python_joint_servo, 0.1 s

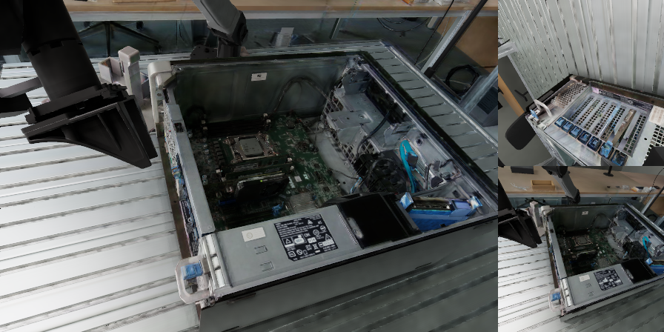R joints -11 136 137 -69 -39 59, 517 38 193, 40 56 -73, -75 -26 -61, 50. Camera 746 186 497, -65 -6 -76, -25 96 15
arm.servo_j([-0.192, 2.370, 2.384, -1.205, -0.675, 1.038])
arm.gripper.move(0.050)

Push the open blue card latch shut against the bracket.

arm.servo_j([-0.214, 2.420, 2.398, -1.208, -0.622, 1.020])
